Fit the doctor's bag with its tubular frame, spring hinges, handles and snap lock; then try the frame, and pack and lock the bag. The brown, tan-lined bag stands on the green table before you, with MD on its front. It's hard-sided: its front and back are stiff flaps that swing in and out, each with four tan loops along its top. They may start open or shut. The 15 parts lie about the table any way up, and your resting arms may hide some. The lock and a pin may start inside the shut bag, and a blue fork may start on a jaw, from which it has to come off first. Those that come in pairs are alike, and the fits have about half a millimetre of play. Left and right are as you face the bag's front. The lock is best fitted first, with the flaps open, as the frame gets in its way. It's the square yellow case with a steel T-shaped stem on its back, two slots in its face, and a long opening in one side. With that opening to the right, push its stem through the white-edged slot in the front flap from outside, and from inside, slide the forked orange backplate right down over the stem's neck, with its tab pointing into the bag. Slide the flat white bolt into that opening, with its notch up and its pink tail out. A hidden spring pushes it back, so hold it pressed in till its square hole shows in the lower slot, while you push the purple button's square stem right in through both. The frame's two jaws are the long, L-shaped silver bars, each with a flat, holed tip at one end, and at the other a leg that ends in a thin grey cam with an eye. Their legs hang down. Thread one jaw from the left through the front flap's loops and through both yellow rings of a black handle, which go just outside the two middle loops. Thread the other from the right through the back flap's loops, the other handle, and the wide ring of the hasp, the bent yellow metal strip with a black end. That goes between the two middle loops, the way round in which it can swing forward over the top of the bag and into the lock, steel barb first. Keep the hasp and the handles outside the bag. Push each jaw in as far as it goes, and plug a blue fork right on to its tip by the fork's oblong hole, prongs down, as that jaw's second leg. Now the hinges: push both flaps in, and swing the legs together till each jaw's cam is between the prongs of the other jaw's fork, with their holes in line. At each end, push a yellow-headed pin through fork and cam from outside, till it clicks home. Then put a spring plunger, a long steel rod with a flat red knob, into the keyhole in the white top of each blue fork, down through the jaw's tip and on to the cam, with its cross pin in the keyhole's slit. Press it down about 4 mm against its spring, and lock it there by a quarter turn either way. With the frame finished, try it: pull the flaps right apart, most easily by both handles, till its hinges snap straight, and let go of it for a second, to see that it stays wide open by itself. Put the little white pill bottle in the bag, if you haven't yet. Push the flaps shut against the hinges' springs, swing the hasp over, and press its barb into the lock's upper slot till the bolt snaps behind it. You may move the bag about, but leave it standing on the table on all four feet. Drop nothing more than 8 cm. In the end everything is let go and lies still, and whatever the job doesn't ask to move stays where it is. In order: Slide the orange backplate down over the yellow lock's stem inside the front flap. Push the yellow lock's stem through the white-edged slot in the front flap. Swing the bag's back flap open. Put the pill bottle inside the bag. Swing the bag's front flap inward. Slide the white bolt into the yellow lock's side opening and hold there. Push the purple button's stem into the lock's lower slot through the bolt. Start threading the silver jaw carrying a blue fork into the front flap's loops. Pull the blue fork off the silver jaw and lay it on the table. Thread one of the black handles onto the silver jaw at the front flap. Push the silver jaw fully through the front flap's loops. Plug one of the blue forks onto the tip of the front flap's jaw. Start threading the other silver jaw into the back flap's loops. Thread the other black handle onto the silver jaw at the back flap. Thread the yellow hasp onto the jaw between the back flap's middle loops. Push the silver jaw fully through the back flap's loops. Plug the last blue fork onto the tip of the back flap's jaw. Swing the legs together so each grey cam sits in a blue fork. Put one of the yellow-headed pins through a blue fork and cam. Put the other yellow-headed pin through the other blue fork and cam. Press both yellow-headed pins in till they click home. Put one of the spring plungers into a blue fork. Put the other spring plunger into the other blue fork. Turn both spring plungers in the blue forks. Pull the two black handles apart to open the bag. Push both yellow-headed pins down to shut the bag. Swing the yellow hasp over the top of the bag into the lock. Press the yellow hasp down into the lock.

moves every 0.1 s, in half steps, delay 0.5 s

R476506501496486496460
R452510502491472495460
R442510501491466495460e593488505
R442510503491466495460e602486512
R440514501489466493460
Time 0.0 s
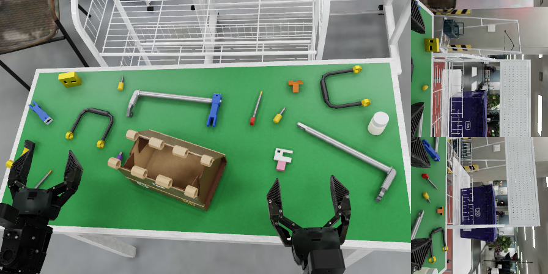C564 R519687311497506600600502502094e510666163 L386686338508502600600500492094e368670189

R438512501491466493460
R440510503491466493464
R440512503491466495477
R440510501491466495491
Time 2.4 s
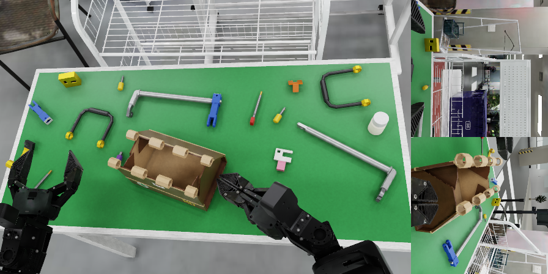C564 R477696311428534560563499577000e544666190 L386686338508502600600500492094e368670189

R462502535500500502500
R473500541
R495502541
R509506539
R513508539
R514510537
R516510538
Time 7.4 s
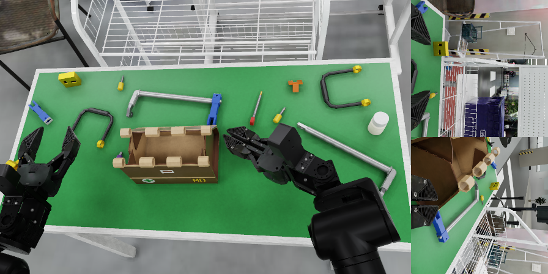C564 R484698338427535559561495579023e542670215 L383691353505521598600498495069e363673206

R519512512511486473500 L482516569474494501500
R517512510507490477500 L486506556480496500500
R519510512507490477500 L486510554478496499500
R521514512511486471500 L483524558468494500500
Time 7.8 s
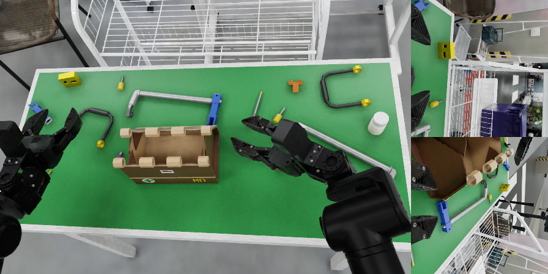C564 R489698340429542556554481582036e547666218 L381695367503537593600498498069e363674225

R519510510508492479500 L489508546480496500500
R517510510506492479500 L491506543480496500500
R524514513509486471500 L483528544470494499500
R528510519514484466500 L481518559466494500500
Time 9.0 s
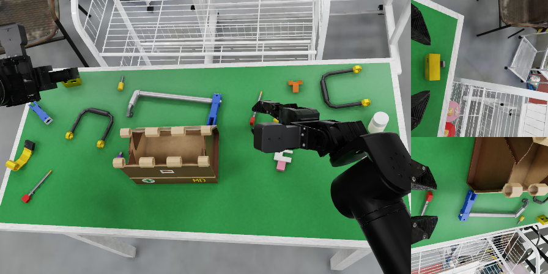C564 R498701348445566551504441581036e554656231 L371706394494579561600500509069e372649278

R526510517512484466500
R530510519512484466500
R528510517514486466500
R530508519514486466500
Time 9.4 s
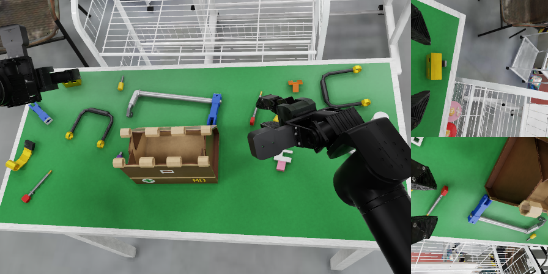C564 R502703351456573553480435573036e556652235 L372706394494579561600500509069e371649278

R526510515512484466500
R528508519514484466500
R528508517514484466500
R528508515512486466500
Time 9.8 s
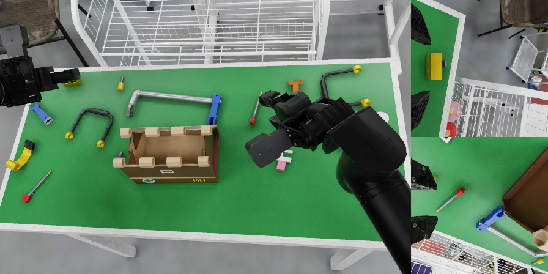C564 R506704355468576556456436562036e556649239 L372706394494579561600501509069e371648278

R528508517512486466500
R526508517514484468500
R528508517514484468500
R530510515512486466500
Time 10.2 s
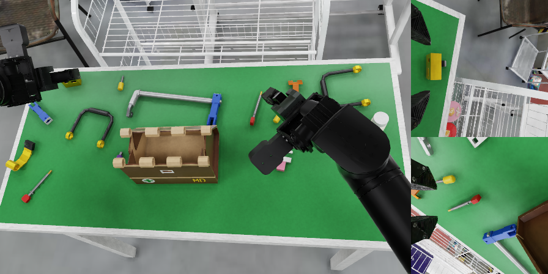C564 R510705358479577561434443549036e557647241 L372706394494579561600501509069e371648278

R528508515512486466500 Le490496499
R526508517514484466500 Le490496499
R526508517514484466500 L496502500
R519508508506492481500
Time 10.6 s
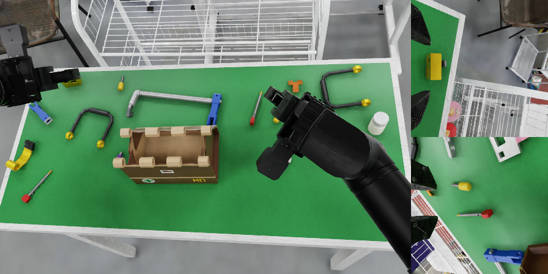C564 R514705362488574566419454536036e557645243 L372706394494579561600501509069e370648278

R519506506506494483500
R523504511510492479500
R521506510508490479500
R519504510508492481500
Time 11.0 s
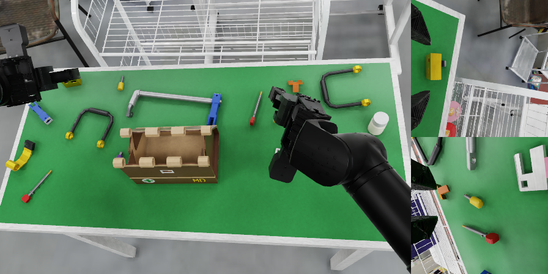C564 R518706366498567574405475520036e557644244 L372706394494579561600501509069e369648278

R521504510508492481500
R521508508508492481500
R521504508506494483500
R515504504503498492500
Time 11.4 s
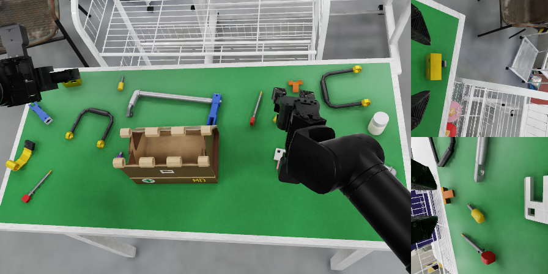C564 R520707367501564577402487512036e557644244 L372706394494579561600501509069e369648278

R510502503
R510502501
R508502501
R508502501
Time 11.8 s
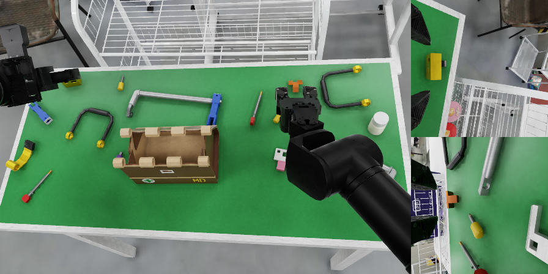C564 R522707369504559581400499506036e557643245 L372706394494579561600501509069e369648278

R508502501
R508502501
R508502501
R506502499
R504502500
R504500500
R504500500
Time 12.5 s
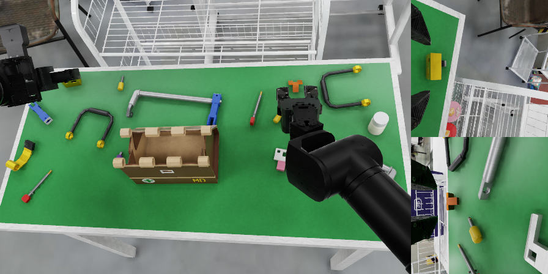C564 R523707369504558581400500505036e557643245 L372706394494579561600501509069e369648278

hold
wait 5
R501516508 L499516506
R502530514 L497530510
R499530510 L497530506
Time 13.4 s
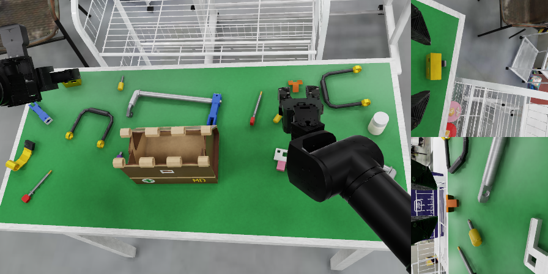C564 R524708369505558581400500506036e557644245 L372706394494579561600501509069e369648278

R501524508 L498524504
R499520510 L499518506
R499520508 L498520504
R499518506 L499516506
R499516506 L498514504
R498510502498502500500 L500508502
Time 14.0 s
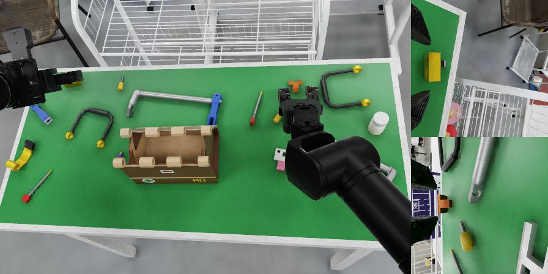C564 R524712372505558581400500506036e555645246 L371711396494579561600501509069e370647279

R498510502 L498508502
R498512504 L500510504
R499510506 L498512502
R500506504 L500506502
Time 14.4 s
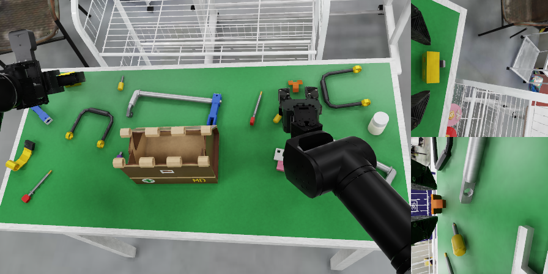C564 R524716373505558581400500506036e552647248 L371714397494579561600501509069e371646280

L500502500
R498498500500500500464 L500498500500500498460
R496498500500500500464 L500500500500500500460
R498498500500500500472 L498500500500500500460
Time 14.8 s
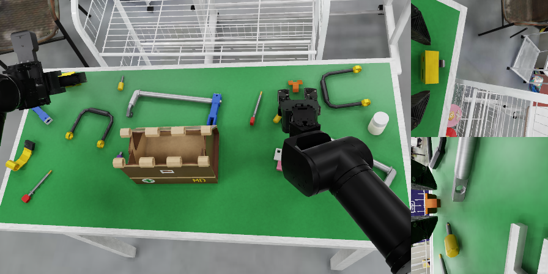C564 R524718374506559581400500507036e551647248 L371716398494579561600501509069e372646280

R498500502500500500490 L498500498500498500460
R498500502500500500490 L498500498500498500460
R498498500500500500490 L500500500500500500460
hold
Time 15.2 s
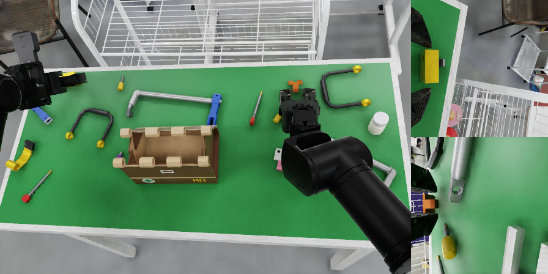C564 R524718374506559581400500507011e551648249 L371716398495579561600500508046e372645280

hold
hold
hold
R501472490 L499468492
